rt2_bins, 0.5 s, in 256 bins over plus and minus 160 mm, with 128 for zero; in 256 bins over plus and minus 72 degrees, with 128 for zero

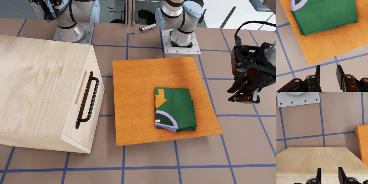R 344 -241 408, 0 0 -100, 7 100 0, 31. L 586 365 303, 0 0 -100, -97 26 0, 31. Camera 809 14 713, -48 6 -87, 2 100 6

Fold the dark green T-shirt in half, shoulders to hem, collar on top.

0 128 128 128 128 128 128 165 116 157 144 128 128 128 166
